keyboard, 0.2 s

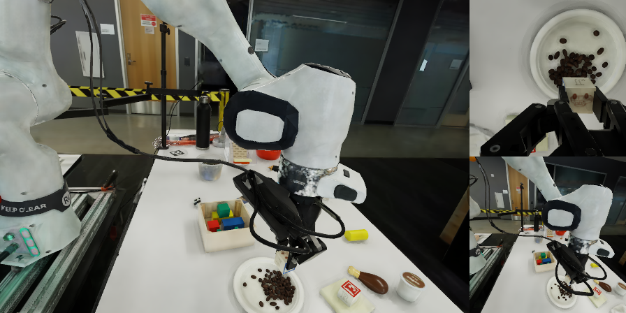R 132 349 329, 2 100 2, -43 -1 90, 30. Camera 463, 4 40 91, 100 -9 0

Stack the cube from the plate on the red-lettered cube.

> d18 f1 q1 x30
